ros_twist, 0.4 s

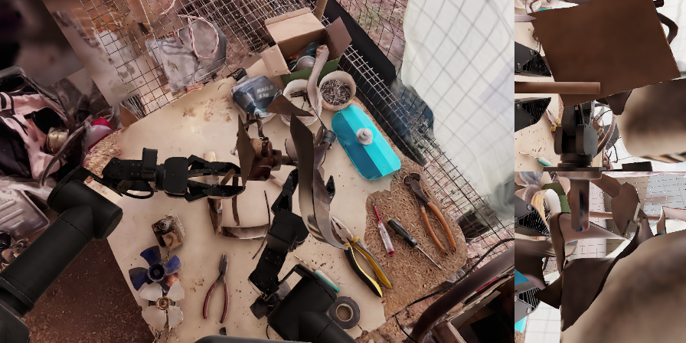R 468 -59 148, 95 -31 0, -31 -95 -1, 55. L 427 105 154, 15 -98 -16, -98 -14 -12, 27. Camera 141 17 920, 38 7 -92, 16 -99 -1

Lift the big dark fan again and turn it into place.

right_twist: {linear: {x: 0.001, y: 0.000, z: 0.000}, angular: {x: 0.00, y: 0.00, z: 0.00}}
right_gripper: {position: 0.054}
left_twist: {linear: {x: -0.001, y: -0.002, z: -0.001}, angular: {x: 0.00, y: 0.00, z: -0.01}}
left_gripper: {position: 0.028}
